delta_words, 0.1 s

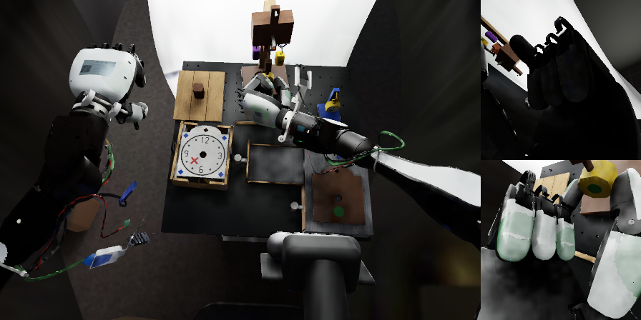R 69 701 489, 3 64 77, 100 3 -7, 30, tips 40 99 69, 43 46 77, 23 76 1, 39 72 -12, 53 71 -25. L -191 536 343, 57 75 33, -4 -37 93, 28, tips 33 -100 75, 36 -49 83, 15 -76 10, 30 -76 -4, 44 -76 -15. Camera 784, 0 93 36, 100 0 0

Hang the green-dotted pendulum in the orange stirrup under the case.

R down 3 tipaway 0 close 30t500500500i500500500l500500501 L left 2 down 1 near 1 tipaway 0 open 5t500501500i500500500
